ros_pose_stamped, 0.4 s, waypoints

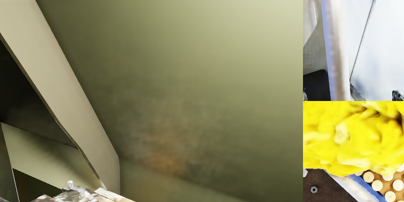R 280 -276 308, 48 1 -88, 1 -100 0, 94. L 296 182 536, 98 15 -16, 19 -96 23, 58. Camera 428 908 832, -17 -89 -41, -98 19 0
right_pose: {position: {x: 0.2803, y: -0.2755, z: 0.3077}, orientation: {x: -0.969, y: -0.006, z: -0.245, w: 0.002}}
right_gripper: {position: 0.0940}
left_pose: {position: {x: 0.2956, y: 0.1818, z: 0.5359}, orientation: {x: 0.747, y: 0.146, z: 0.648, w: 0.025}}
left_gripper: {position: 0.0581}

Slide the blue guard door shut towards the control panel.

right_pose: {position: {x: 0.2802, y: -0.2755, z: 0.3078}, orientation: {x: -0.969, y: -0.006, z: -0.245, w: 0.002}}
left_pose: {position: {x: 0.2858, y: 0.1845, z: 0.5374}, orientation: {x: 0.746, y: 0.144, z: 0.650, w: 0.021}}
left_gripper: {position: 0.0590}
